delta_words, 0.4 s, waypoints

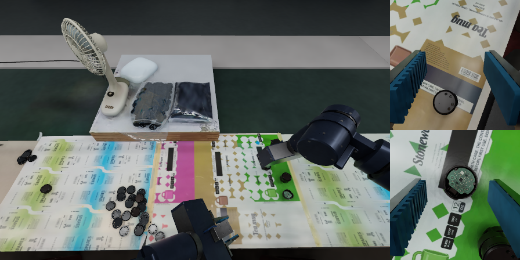R 267 566 268, -5 98 16, 96 1 27, 44. L 93 523 62, 61 74 28, 42 0 -91, 42. Camera 610, 1 81 59, 100 -1 0

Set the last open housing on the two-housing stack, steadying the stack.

R right 3 down 27 away 6 cw 1 open 1 L tipaway 0 close 1
